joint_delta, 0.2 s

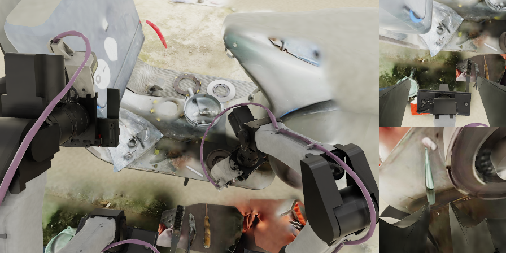R joints 29 98 58 -46 1 -108, 288 -111 31, 7 2 -100, 67 74 6, 25. L joints 6 53 97 -89 0 0, 144 245 350, 71 7 -70, 10 -100 0, 87. Camera -116 6 811, 54 10 -84, 18 -98 0

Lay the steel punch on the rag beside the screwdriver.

R498515485504502498501
